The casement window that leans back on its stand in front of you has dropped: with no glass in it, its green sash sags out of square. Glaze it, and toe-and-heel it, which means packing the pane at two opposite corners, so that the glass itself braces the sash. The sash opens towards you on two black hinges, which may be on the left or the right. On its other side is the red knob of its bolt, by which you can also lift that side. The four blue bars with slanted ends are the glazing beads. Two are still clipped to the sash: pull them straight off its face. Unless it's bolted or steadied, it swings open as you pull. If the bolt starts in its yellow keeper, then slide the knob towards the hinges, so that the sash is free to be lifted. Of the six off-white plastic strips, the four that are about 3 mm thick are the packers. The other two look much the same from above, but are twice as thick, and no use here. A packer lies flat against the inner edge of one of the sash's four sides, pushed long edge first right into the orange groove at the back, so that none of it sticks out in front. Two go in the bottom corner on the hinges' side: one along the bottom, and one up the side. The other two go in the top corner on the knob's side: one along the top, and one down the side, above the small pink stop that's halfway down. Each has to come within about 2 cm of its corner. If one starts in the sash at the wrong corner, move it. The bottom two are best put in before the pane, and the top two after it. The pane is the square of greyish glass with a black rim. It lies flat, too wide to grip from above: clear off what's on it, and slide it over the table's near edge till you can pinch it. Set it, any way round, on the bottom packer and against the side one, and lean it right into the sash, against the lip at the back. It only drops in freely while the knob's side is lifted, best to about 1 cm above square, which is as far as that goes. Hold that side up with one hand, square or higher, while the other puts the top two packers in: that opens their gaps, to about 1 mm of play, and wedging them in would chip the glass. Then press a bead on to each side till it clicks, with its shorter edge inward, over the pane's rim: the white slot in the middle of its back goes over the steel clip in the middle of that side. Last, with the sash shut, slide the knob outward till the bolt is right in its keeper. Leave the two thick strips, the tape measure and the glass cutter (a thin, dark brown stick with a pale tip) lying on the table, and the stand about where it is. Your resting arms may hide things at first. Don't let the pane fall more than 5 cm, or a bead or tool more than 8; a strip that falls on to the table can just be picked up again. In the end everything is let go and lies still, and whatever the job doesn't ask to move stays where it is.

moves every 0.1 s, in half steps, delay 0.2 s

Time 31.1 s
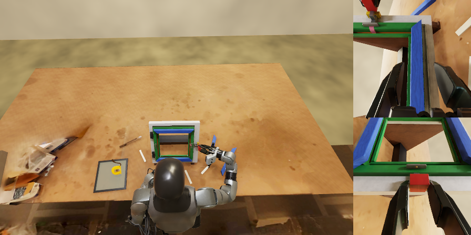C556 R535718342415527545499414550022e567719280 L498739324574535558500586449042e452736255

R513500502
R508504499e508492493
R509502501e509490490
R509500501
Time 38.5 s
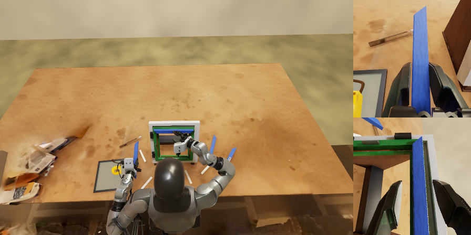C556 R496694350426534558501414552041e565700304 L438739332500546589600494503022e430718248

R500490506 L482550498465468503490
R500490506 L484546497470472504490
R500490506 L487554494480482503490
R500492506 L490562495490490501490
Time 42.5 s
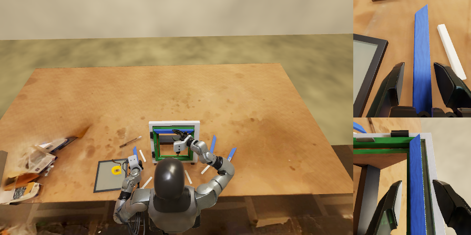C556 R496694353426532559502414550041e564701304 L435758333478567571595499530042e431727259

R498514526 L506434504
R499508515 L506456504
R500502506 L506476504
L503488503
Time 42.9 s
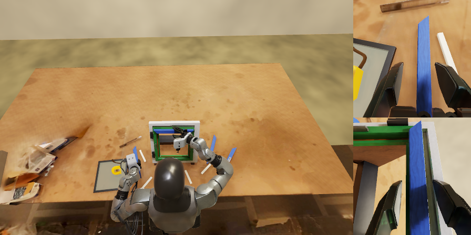C556 R497697358426533559502414551041e563702305 L434750332477568570595501530045e429725261

L504490505
L504490505
L504490505
L504490505
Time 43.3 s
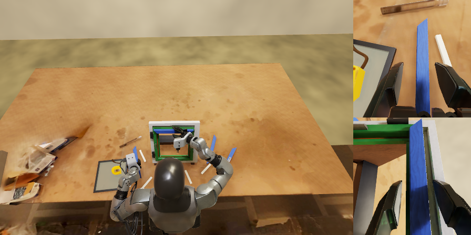C556 R496697358426532559502413550041e563702305 L434749332478568569595500531045e428724262

L504490505
L504490505
L504490505
L502492506
L501496504
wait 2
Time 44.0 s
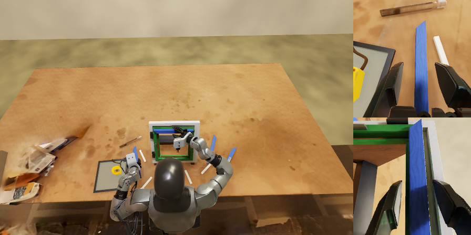C556 R496697358426532559502413550041e563702305 L435748332478568570595500530045e428724262

R500498500500500500460
R500498500500500500460
R500500500500500500474
R500500500500500500477
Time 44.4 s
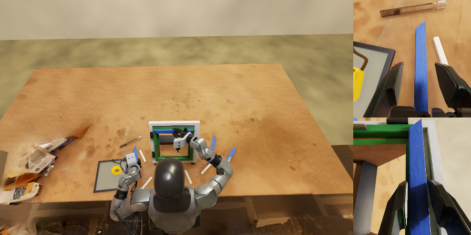C556 R496697358426532559502413550025e563702305 L435748333478567571595499530045e428724262

R500500500500500500477
R500500500500500500477
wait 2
R500496494
R500492487
R500490481
R500486475
R499480466
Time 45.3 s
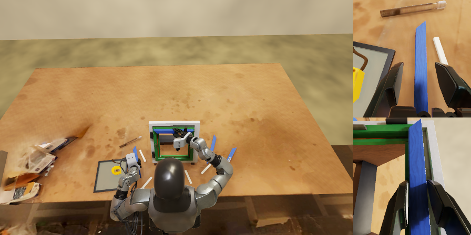C556 R497697358427533560503414550024e564702305 L435748333478567571595499530045e428724262

R499480466500500500479
R500488477498500501479
R500494487498500501479
hold
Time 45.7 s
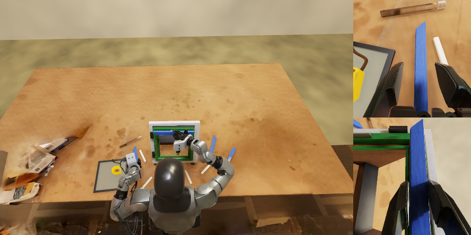C556 R497694353426532560502413549022e564701304 L435748333478567571595499530045e428724262

hold
hold
hold
hold
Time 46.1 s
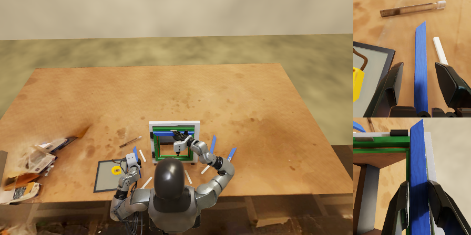C556 R497693352426532559502413550022e565701304 L435748333478567571595499530045e428724262

hold
hold
R518486504498508507490 L485494494501500502537
R538472506497516516490 L469490489501502502537
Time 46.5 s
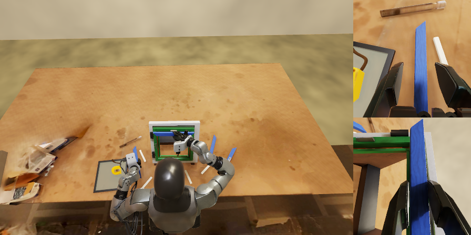C556 R497694352426533559502413550022e565701304 L435748333478567571595499530045e428724261

R570460512493530528490 L445486481499504503523
R590452516491540535490 L429486478496504499505
R611454521489548542490 L413486468491504499500
R621460526488552546490 L404486461490504495500
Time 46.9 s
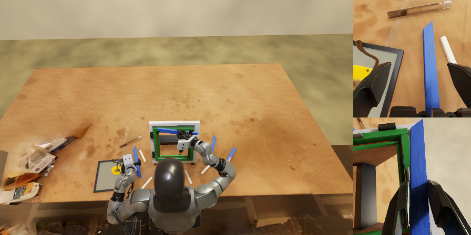C556 R505689353431527567517416552022e567702302 L429747330479568570596501528081e426720258

R629480530485556549490 L408482460490502495500
R631494529485556548490 L413480462490500497500
R629524532479556545490 L433480470491500499500
R629544536477556544490 L445484475493498498500
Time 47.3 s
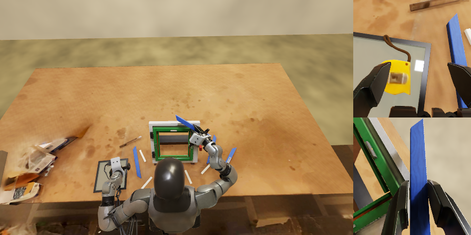C556 R525684358449517585555430546022e568706297 L415746323485574566597499524081e423711252

R623572538474556543490 L465488484
R620588537473558539490 L478492493
R612604531472556535490 L489494498
R606612527469556534490 L489496498
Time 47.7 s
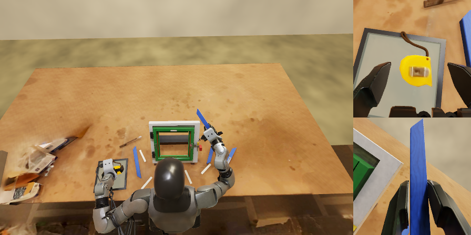C556 R546692364475519595584455531022e566713294 L408744319487577563597498523081e421706250

R598620519469554532490 L489496498
R592624515468554530490 L489496498
R585628507467554528490 L489496498
R581632502467554528490 L490496497
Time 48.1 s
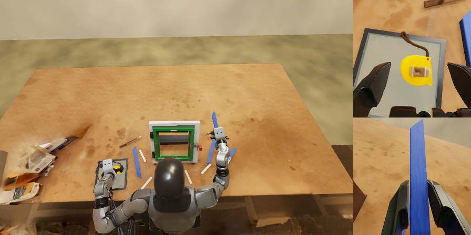C556 R566714369505536593598482502022e560720294 L408744319487577563597498523081e421706250

R576630495467554526490 L490496497
R575626489466554524490 L490496497
R559612486471548520490 L491496499
R543602483474540517490 L491496499
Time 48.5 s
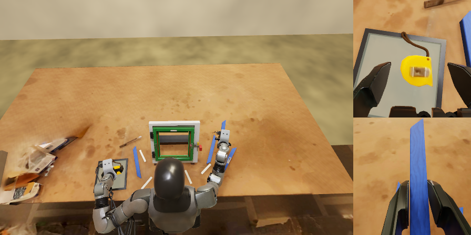C556 R579735368524555580596497473022e554723296 L408744319487576563597498523081e421706250

R522580490486522507490 L491496499
R508564499493506498490 L490496497
R500542506500498494490 L490496497
R498528507502496493490 L490496497
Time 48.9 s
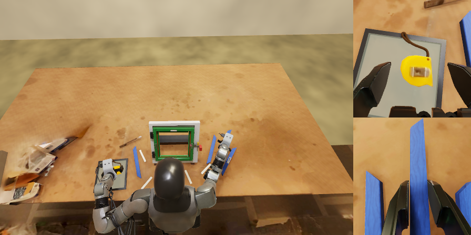C556 R586753365533569565588503452022e550723300 L408744319487576563597498523081e421706250

R498510507502496493490 L491496499
R496502506500496494490 L490498497
R492502503499496496490 L493498498
R492502503499496496490 L493498498
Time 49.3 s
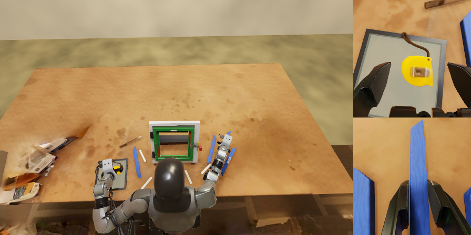C556 R586757366534567566587503452022e549724299 L407743319486576563597498524081e421706250

R492502503499496496490 L493498498
R492502501499496496490 L493498498
R492502501496496495490 L493498498
R492502501496494495490 L493498498
R492502501497494497490 L493498498
R492502503497494497490 L496498499
R494502500496496495490 L496498499
R494502500496496495490 L496498499
R492502501498496494490
R492502501499496496490
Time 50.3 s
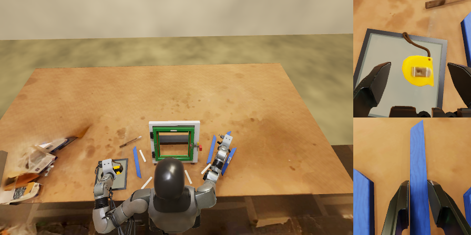C556 R587757366534567566587503451022e549724299 L407743319486576563597498524081e421706250

R492502503499496496490
R491502503497494497490
R492502503497494497490
R492502501497494497490
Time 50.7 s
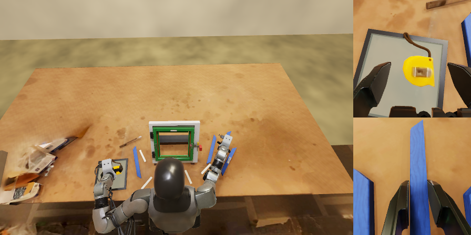C556 R587757366535567566587503451022e549724299 L407743319486576563597498524081e421706250

R492502501497494497490
R492502501496496495490
R492502501496496495524 L500518500
R492502501497496497524 L502538499
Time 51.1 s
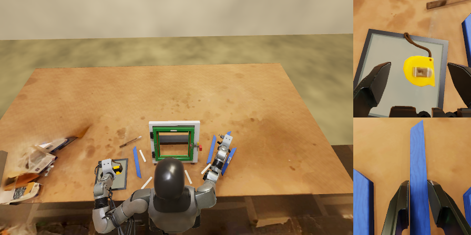C556 R587757366535567566587503451022e549724299 L407743319485576563597498524081e422707250

R492482501499494496519 L502552499500498500500
R492462501499494496500 L504556499
R492444503498494494500 L504544501
R494436506500496494500 L504536501
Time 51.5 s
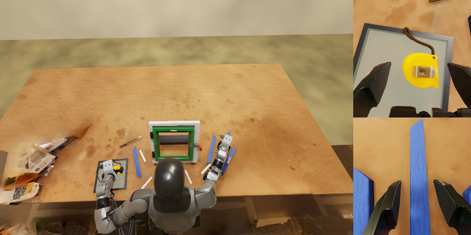C556 R587756365534568565587503451044e549724299 L406749319485576563597499525081e423709250

R492456507501496496500 L503520501
R491478505500494494500 L503510501
R493490504500494494500 L503504501
R496490506500494494500 L503502501
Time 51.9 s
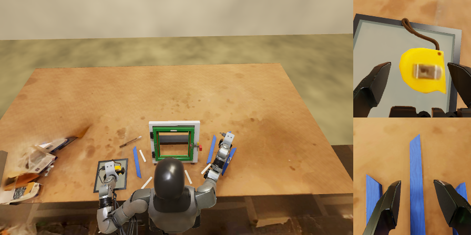C556 R587749365534568565587503450044e550722301 L407754318484577562597499526081e424711250

R496492506500496494500 L503502501
R496492506500496494500 L504502501
R494492506500496494500 L504502501
R492492507500494494500 L504502501
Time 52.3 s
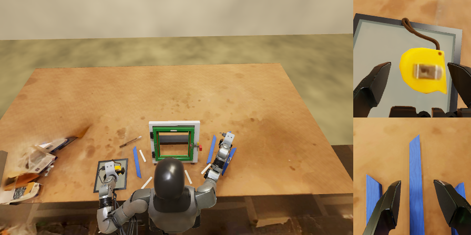C556 R587748365534568565587503451044e550722301 L407754318484577562597499526081e424711250

R494494506500494494500 L504502501
R492492507501494496500 L504502501
R494492506500496494500
R494492506500496494500
R494492506500496494500
R491492505499482490488 L503500501500500500460
R488490502497468486488 L501500502500500500460
R476492498493450479493 L501500502500500500460
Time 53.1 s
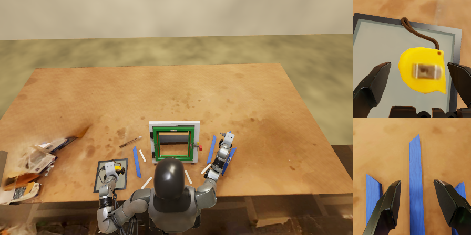C556 R587748364534568565587502452040e552722299 L407754318485577562597499525067e424711250

R465494497490438478500 L502500499500500500460
R455494492490426476500 L502482499500500500460
R449494488488422477500 L502464499500500500460
R443494481485420475500 L493450517504498501490
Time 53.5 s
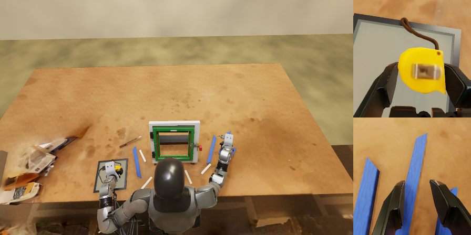C556 R586748362524569568597490476033e558721294 L407754318484577562597499525057e423711250

R438496479484420478500 L486446534508498499490
R439500470482420479500 L468460568511494501490
R440502466482422479500 L450472595513490500490
R440504459482422479500 L443490604510486499490
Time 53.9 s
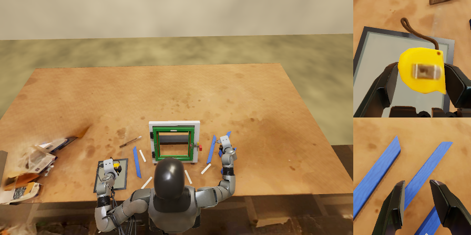C556 R580747357503574567595477521033e568716285 L405747322483575564597500526057e421709254

R440504455480422479500 L438504595503484497490
R443504450480422479500 L442514577497484499490
R444504447480422479500 L445520561496484499490
R445506443481424481500 L453524548491486499490
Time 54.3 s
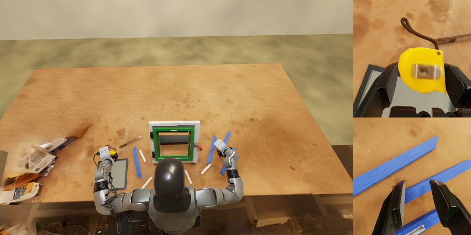C556 R572746350484582555572471563033e574710280 L397744342480570568595496532057e417708270

R446506440481424481500 L454520543490486501490
R449510437481424481500 L457518534486486503490
R450510435479424482500 L460522526484486501490
R451514432479424482500 L470526517484488501490
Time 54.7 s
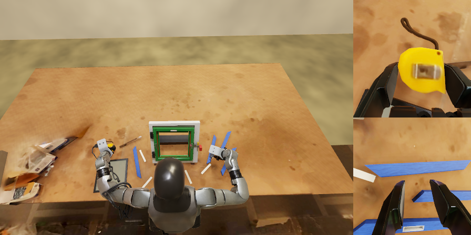C556 R563746341472589536533474591033e576704278 L391746353476572565592495539057e419706285

R451514430479424482500 L475528507484490503490
R450518428480422484500 L480540498491494505490
R452520428480422486500 L487546498497498503490
R456524428481426488500e500480517 L490538501
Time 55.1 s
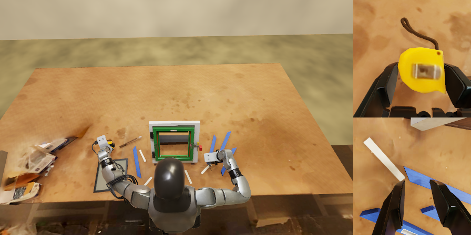C556 R554747331470595512487483598033e577700279 L387751357473577558590497545057e423704297

R461526431481432488500e499482522 L491522505
R469528434480444490500 L494510502
R474528441481452494500 L499508496
R486520460488470496500 L502508495
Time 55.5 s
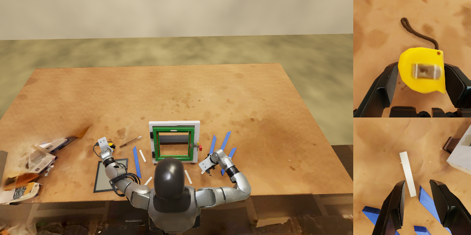C556 R547749321477597493446493584033e577697282 L386756358472576559589498545057e426706300

R495512479493486498500e499494504 L502508495
R500508487496496499500e501490502 L502508495
R501506489 L502508495
R500506487 L504508494
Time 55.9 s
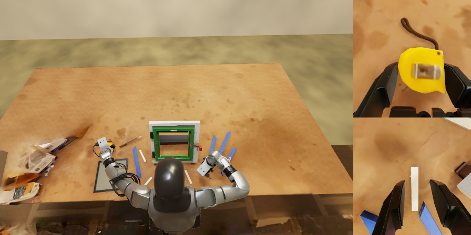C556 R544751317481597485433499574033e577698284 L386756358472575560589497545057e426706301

R501504489 L505506496
R499504490 L505508496
R499504490 L502508493494498500490
R499504490 L504508494
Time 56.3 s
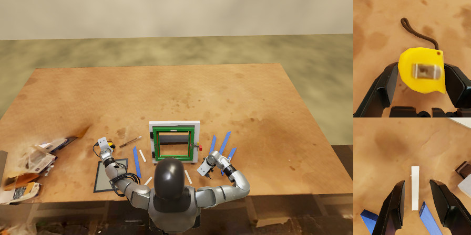C556 R545751317482597485433499574033e577697284 L385756358472575560590498544057e426706300

R501504489 L504508494
R499504490 L502508495
R499504492 L502508495
R499504492 L504508494
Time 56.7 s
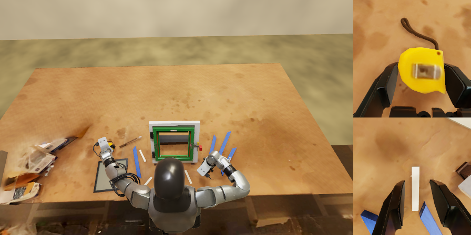C556 R545751316482597485433499574033e577697284 L385756358471575559590499545057e426706300

R500504494 L504508494
R500504494 L504508494
R500504494 L504508494
R500504494 L504508492
